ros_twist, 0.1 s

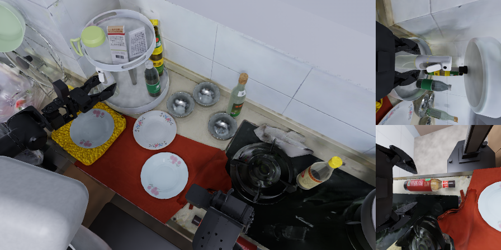R 295 -315 91, -4 -19 -98, 100 -1 -4, 92. L 545 353 91, 97 -18 -17, -18 -98 0, 48. Camera 175 -227 974, 37 22 -90, 52 -86 0

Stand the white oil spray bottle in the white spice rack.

right_twist: {linear: {x: -0.015, y: 0.000, z: -0.017}, angular: {x: 0.01, y: 0.04, z: 0.01}}
right_gripper: {position: 0.092}
left_twist: {linear: {x: 0.001, y: -0.002, z: 0.011}, angular: {x: -0.01, y: -0.03, z: 0.00}}
left_gripper: {position: 0.009}
